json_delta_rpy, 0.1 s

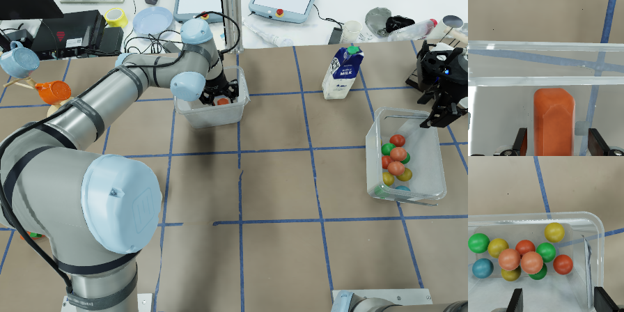R 538 -484 217, 0 0 -100, 98 -21 0, 71. L 716 49 52, 1 -13 -99, 13 -98 13, 62. Camera 176 -21 795, 41 4 -91, -2 -100 -5

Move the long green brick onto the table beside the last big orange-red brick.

{"right": {"grip": 0.81}, "left": {"position": {"x": -1.2, "y": 1.3, "z": 27.3}}}
